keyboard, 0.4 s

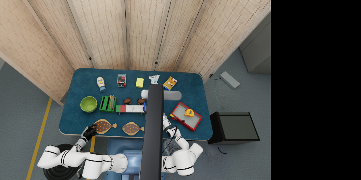R 110 1188 434, -100 0 0, 0 1 100, 75, tips -32 57 140, -35 145 137, -30 80 72, -46 84 67, -64 89 60. L -295 1159 257, 59 -50 63, -10 73 67, 21, tips 34 82 133, 39 119 131, 32 81 71, 49 85 65, 65 90 57. Camera 1297, 1 89 45, 100 -2 0

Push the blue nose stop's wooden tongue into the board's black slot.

R> a1 f8 w1 x25 L> z6
